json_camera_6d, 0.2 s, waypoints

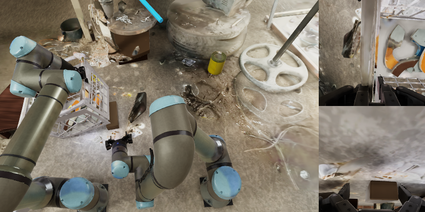R -235 169 1085, -23 -35 91, -96 25 -14, 85. L -365 -123 908, 31 24 92, -92 34 22, 15. Camera 1027, -3 -55 -83
{"right": {"position": [-0.235, 0.169, 1.085], "rotation": [0.182, 0.902, 0.392, -0.957, 0.254, -0.141], "gripper": 0.085}, "left": {"position": [-0.365, -0.123, 0.908], "rotation": [0.259, 0.910, -0.324, -0.916, 0.338, 0.218], "gripper": 0.015}}

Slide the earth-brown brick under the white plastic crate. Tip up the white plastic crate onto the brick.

{"right": {"position": [-0.221, 0.165, 1.076], "rotation": [0.182, 0.902, 0.392, -0.957, 0.255, -0.143], "gripper": 0.085}, "left": {"position": [-0.365, -0.123, 0.908], "rotation": [0.259, 0.910, -0.324, -0.916, 0.338, 0.218], "gripper": 0.015}}
